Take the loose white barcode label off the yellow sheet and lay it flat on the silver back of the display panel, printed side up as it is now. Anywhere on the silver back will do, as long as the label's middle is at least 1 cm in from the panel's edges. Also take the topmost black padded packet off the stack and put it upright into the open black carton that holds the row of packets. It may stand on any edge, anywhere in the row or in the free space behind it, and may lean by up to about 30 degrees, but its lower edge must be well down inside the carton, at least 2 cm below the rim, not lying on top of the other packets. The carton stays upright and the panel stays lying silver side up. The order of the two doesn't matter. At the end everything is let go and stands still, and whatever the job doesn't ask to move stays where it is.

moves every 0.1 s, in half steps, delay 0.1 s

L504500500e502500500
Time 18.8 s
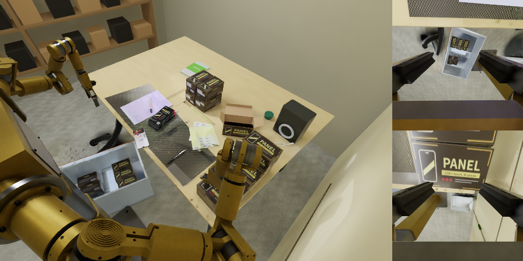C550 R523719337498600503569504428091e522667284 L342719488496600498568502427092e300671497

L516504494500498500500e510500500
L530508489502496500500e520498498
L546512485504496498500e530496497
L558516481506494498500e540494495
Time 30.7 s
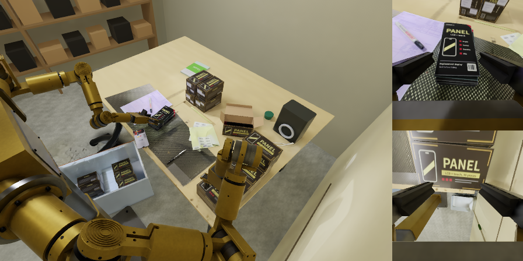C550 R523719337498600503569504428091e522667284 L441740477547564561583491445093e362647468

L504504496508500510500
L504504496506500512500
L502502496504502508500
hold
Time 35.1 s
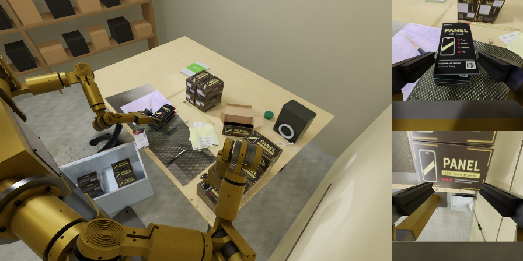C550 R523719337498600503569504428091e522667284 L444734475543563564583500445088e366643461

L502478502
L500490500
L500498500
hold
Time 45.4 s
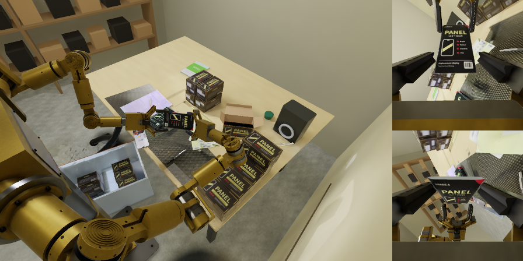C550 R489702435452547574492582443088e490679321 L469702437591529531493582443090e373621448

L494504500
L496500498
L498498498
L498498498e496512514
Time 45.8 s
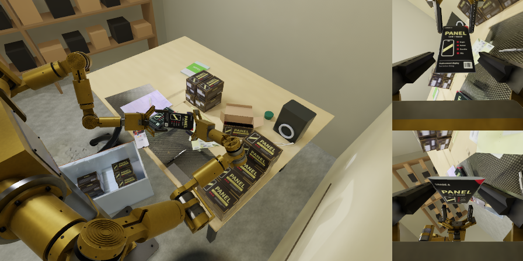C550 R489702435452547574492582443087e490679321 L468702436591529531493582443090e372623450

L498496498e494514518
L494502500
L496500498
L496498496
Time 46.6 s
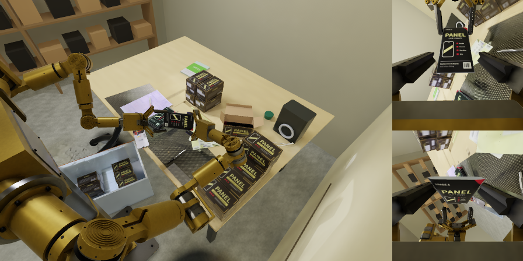C550 R489702435452547574492582443087e490679321 L467701435590529531493582443090e371625453

hold
hold
R502500502500500498490e500498502
R508496508504500494490e498498504
R516488516510500490490e496496506
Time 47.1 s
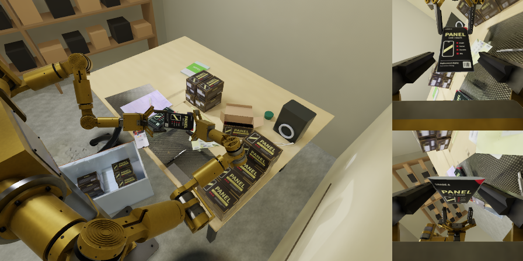C550 R490702435452547574493582443087e490679321 L467701435590530531493582443090e371626453

R527482521514500484490e494494510
R535476527515500478490e492490514
R539472533517500476490e492488516
R547466537519502472490e490486518
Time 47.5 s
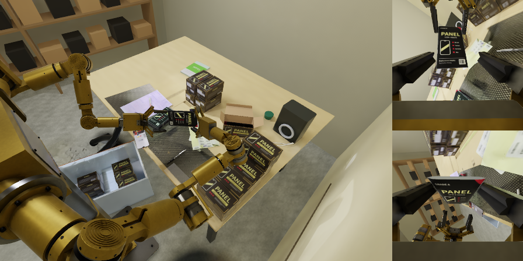C550 R496699440458546578506587452087e489678323 L467701435590530531493582443090e371626453

R553464537521502467490e486486520
R559462537523502463490e485484522
R563460536521502459490e485482524
R567458534519502458490e485480524
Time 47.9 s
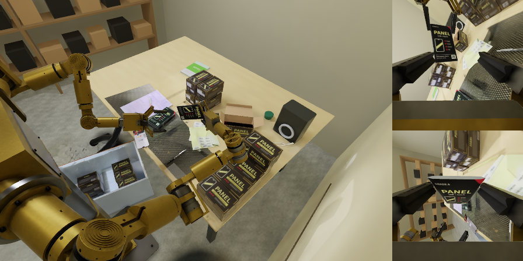C550 R508692447471543586529589466087e487675327 L467701435590530531493582443090e371626453

R571458530519504456490e485480524
R571462524517504456490e483482522
R571466520513504454490e483478524
R570466518511504454490e483476524
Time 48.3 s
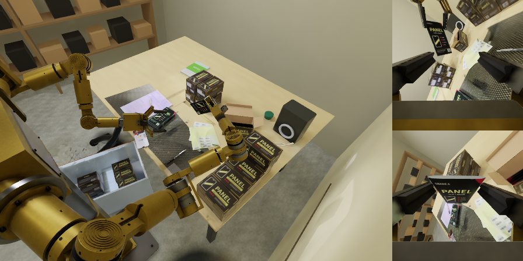C550 R524685453487539591559577476087e483671332 L467701435590530531493582443090e371626453

R568470512507504456490e483476522
R566476508505506456490e483476522
R562478504503504456490e480480520
R556486501499504460490e484478518
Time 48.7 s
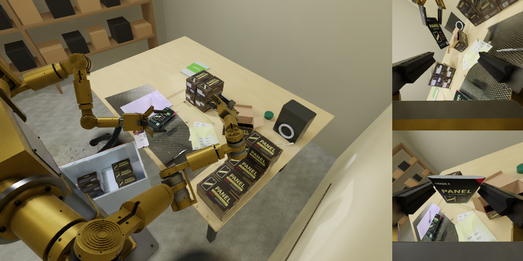C550 R539680455503536593582552477087e480666336 L467701435590530531493582443090e371626453

R556488497497504462490e484478518
R548494495495502464490e484480516
R544496493495502466490e484482514
R536498493493502470490e484484512
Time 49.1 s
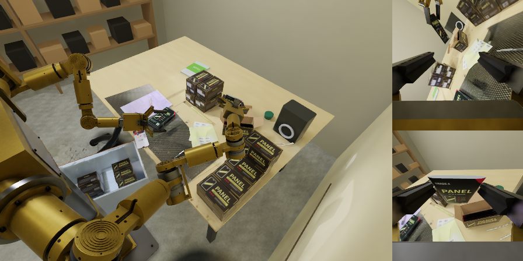C550 R551679454516536592593525474087e477662340 L467701435590530531493582443090e371626453

R530502493493502476490e486486510
R524502495493502478490e488488508
R520504496494502482490e490490508
R512500496496500488490e494492504
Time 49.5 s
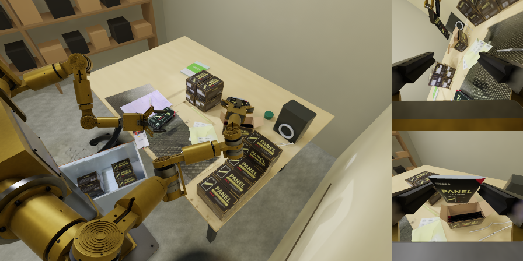C550 R558680452524537590596506472087e474660342 L467701435590530531493582443090e371626453

R506500498e498494502
Re500498502
hold
hold
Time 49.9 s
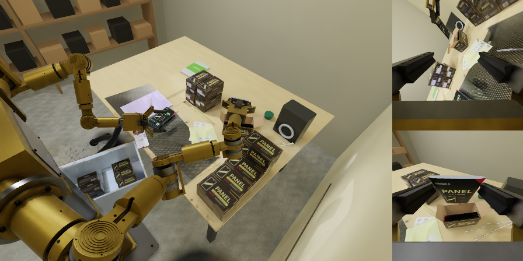C550 R559680452525537589596502472087e474659342 L467701435590530531493582443090e371626453

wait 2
R502508504e504500498
R506532516498500500490e512502496
R507564528494500500490e520504492
R507590532492500502490e528506487
R503606530490500504490e534504485
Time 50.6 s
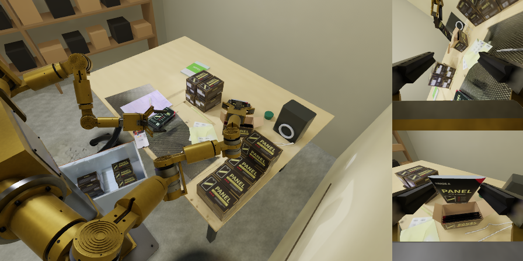C550 R561689456526539588596501471087e476659341 L467701435590530531493582443090e371626453

R497614522490500504490e534504485
R494608516490500504490e530504485
R490590506490500504490e526502487
R494556500494500502490e516502492
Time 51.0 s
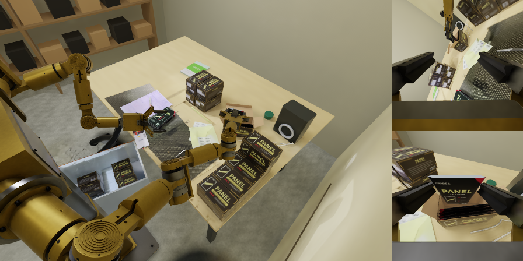C550 R559712461525546585596502471087e482660339 L467701435590530531493582443090e371626453

R498520500e506502496
R500504500
hold
hold
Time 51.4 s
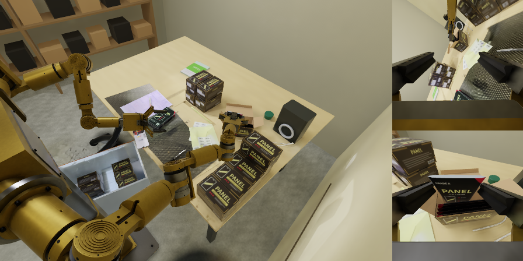C550 R559716461524548584596502471087e484660338 L467701435590530531493582443090e371626453

hold
R500504498
R500508500
R500506498500500500514
R500504496
R496498486
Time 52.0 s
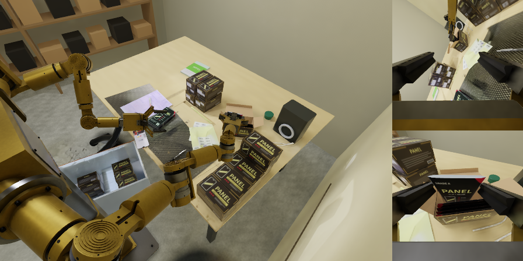C550 R560717461525548584596502471088e483661338 L467701435590530531493582443090e371626453

R491494478
R489498478e474534495
R492500484e484530492
R496496482
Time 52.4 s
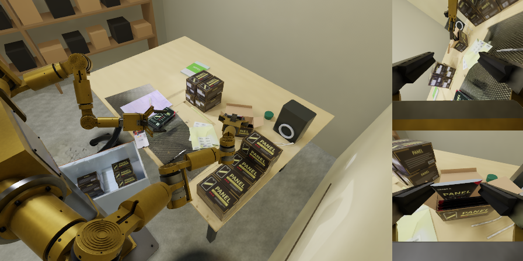C550 R558715457525547584596502471089e479665338 L467701435590530531493582443090e371626453

R496482482
R492480484
R494480486
R494478486
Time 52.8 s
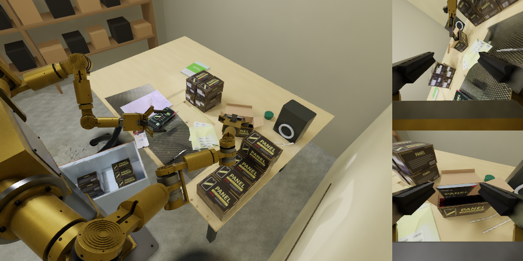C550 R558712453525547584596502471089e476668338 L467701435590530531493582443090e371626453

R494478484
R494480484
R496488490
R498496496e502510494
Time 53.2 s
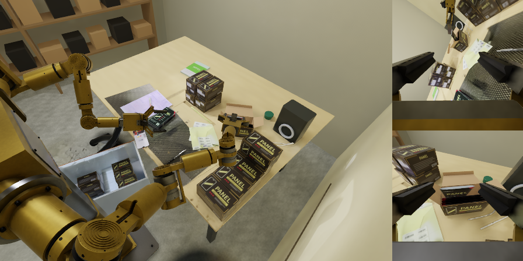C550 R557707450525547584596501471089e473669338 L467701435590530531493582443090e371626453

R500500500e504510492
R502504498
hold
hold
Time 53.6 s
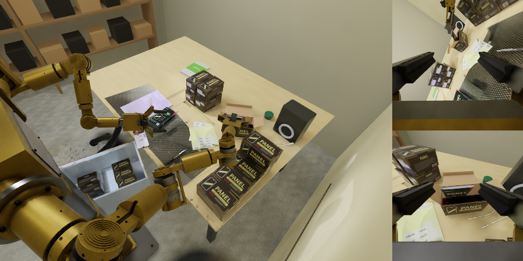C550 R556707450525547584596502471089e473670337 L467701435590530531493582443090e370626455

hold
L492478564500484498500e489502528
L453440707500446496500e460506585
L397428805498420498500e433510624
L425464688496452500500e454506579
L441484613498470502500e467504549
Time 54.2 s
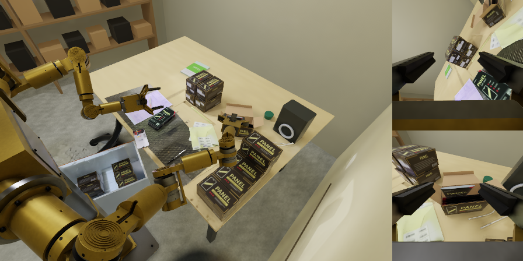C550 R556707450525548584596502471089e473670337 L455690476574528562516582445090e364627469

L464492563500482502500e483504524
L487498522498494500500
L498500502
hold
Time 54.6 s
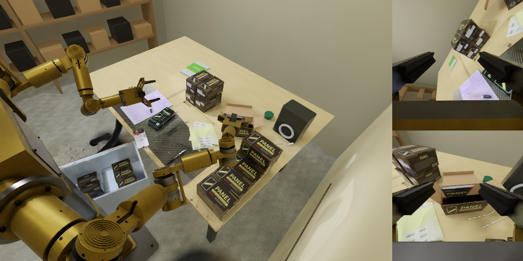C550 R556707450525548584596502471089e473670337 L448689487566529569520582446090e360628474

hold
hold
R490506500496496498500e502502498
R458520499490484496500e510512490
R420544490484470496500e519524478
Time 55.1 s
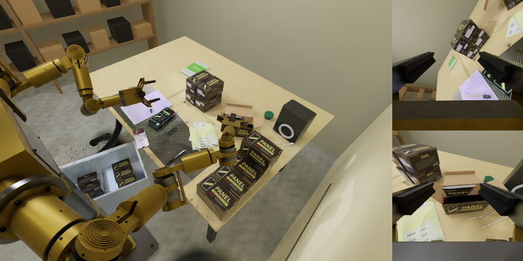C550 R553708450522549584597501474089e474671336 L449689487566529569520582446090e360628474

R393574471474458497500e527534465
R379598445466454497500e533536459
R376612417462454497500e531540455
R388616401462458497500e527536455
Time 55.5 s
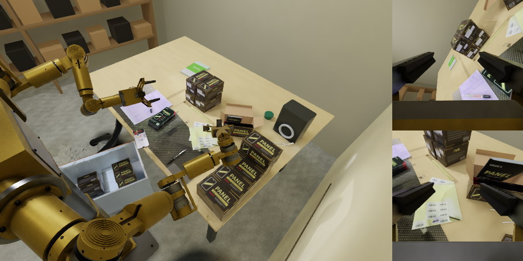C550 R528724442497565576600497506089e479677330 L449689487567529569520582446090e360628474

R416596406468466499500e523526463
R452562433478480501500e517514476
R487524474492494500500e508504492
R500504496
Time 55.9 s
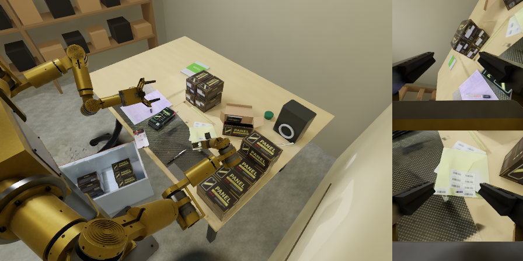C550 R513740427484578560597500526089e483682324 L449689487567529569520582446090e360628474

hold
hold
hold
R502504502500498500460
R502508504500496500460
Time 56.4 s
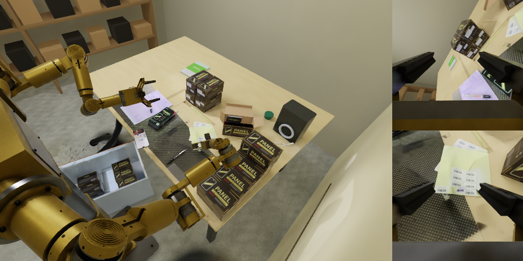C550 R513741426483579559596501527085e483682323 L449689487567529569520582446090e360628474

R502508506500498500469
R502506506500498500488
R502504504
R502504504
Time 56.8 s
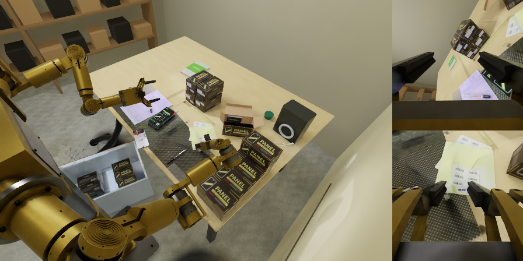C550 R512744427481579559596501529046e484681324 L449689487567529569520582446090e360628474

R502504504
R502504504500498500500
R500504504
R502502504
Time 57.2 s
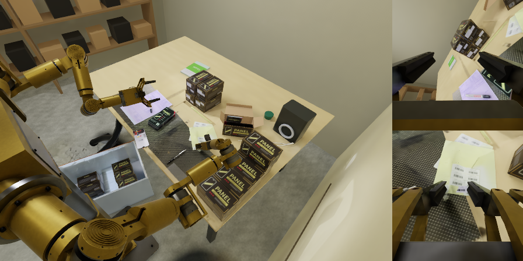C550 R512745427481579558595501530046e485680324 L449689487567529569520582446090e360628474

R502502502500498500500
R502502502
R502502504
R500502504
